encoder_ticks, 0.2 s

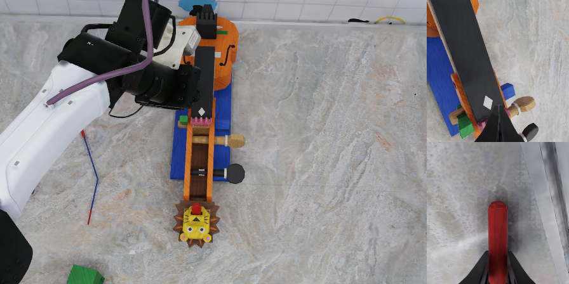R joints -31 118 83 -57 0 -9, 316 -498 17, -3 1 -100, -38 -93 0, 14. L joints -27 116 110 -51 21 -16, 431 28 188, 30 -54 -79, -34 -83 44, 0. Camera 1 8 841, 47 -2 -88, 1 -100 2
1697,3387,2991,1402,2047,1945,14,1744,3370,3295,1464,2286,1867,0

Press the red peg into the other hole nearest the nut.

1697,3375,3009,1361,2049,1946,0,1744,3370,3295,1464,2286,1867,0
